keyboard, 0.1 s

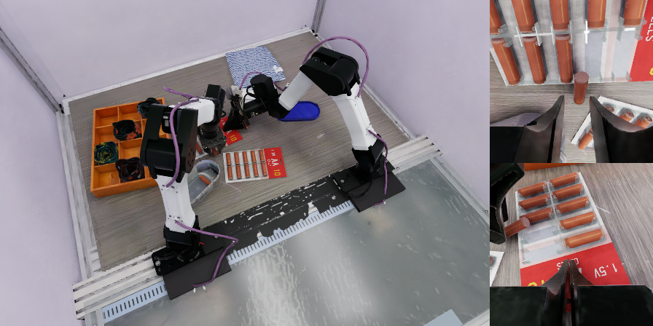R -72 852 659, -93 25 -28, -26 12 96, 0. L -111 847 559, -13 96 24, 90 1 44, 28. Camera 873, 0 86 51, 100 0 0

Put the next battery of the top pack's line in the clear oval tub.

L> a1 x25
